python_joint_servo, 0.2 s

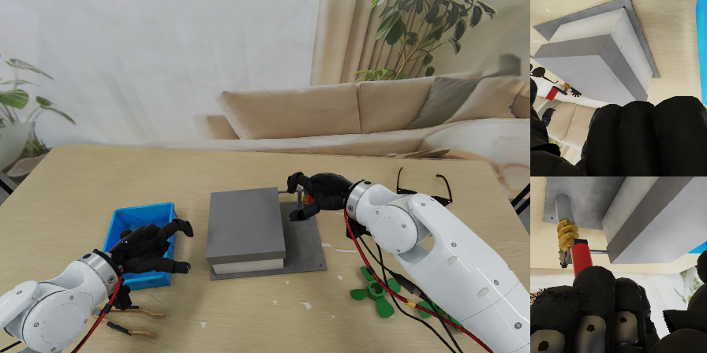R joints -73 -51 59 -100 -36 0 25, 489 -68 185, -4 77 -64, -100 -3 3, 57, tips -36 -93 223, -24 -174 202, -1 -115 125, 6 -114 112, 15 -123 108. L joints 114 -40 -82 -119 29 2 -8, 374 183 173, 4 -80 -60, 99 10 -6, 64, tips -33 104 210, -11 183 202, 0 121 121, 2 119 99, 18 123 95. Camera 87 -23 721, 68 5 -74, 1 -100 -5
right.servo_j([-1.266, -0.883, 1.024, -1.752, -0.627, -0.007, 0.428])
right.gripper.move(0.057)
right.move_thumb(-0.036, -0.093, 0.223)
right.move_index(-0.024, -0.174, 0.202)
right.move_middle(-0.001, -0.115, 0.125)
right.move_ring(0.006, -0.114, 0.112)
right.move_little(0.015, -0.123, 0.108)
left.servo_j([1.991, -0.702, -1.432, -2.071, 0.504, 0.040, -0.133])
left.gripper.move(0.064)
left.move_thumb(-0.033, 0.104, 0.210)
left.move_index(-0.011, 0.183, 0.202)
left.move_middle(0.000, 0.121, 0.121)
left.move_ring(0.002, 0.119, 0.099)
left.move_little(0.018, 0.123, 0.095)

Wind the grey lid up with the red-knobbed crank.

right.servo_j([-1.006, -0.893, 0.907, -1.640, -0.779, -0.111, 0.619])
right.gripper.move(0.042)
right.move_thumb(-0.030, -0.099, 0.224)
right.move_index(-0.019, -0.169, 0.201)
left.servo_j([1.946, -0.555, -1.435, -2.116, 0.645, 0.078, -0.238])
left.gripper.move(0.051)
left.move_thumb(-0.026, 0.110, 0.210)
left.move_index(-0.006, 0.177, 0.200)
